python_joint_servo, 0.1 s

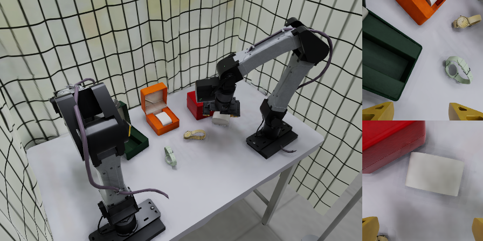R joints 58 77 46 -62 23 100, 153 -182 86, 30 -25 -92, -65 -76 -1, 79. L joints -2 84 56 -62 43 45, 233 189 131, -3 -67 -74, -72 -50 49, 47. Camera -374 388 750, 59 -43 -68, -59 -81 0
right.servo_j([1.019, 1.345, 0.800, -1.090, 0.406, 1.746])
right.gripper.move(0.079)
left.servo_j([-0.041, 1.473, 0.970, -1.081, 0.752, 0.785])
left.gripper.move(0.047)

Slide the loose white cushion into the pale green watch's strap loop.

right.servo_j([1.010, 1.406, 0.842, -1.121, 0.430, 1.850])
right.gripper.move(0.080)
left.servo_j([-0.025, 1.469, 0.950, -1.100, 0.810, 0.737])
left.gripper.move(0.055)
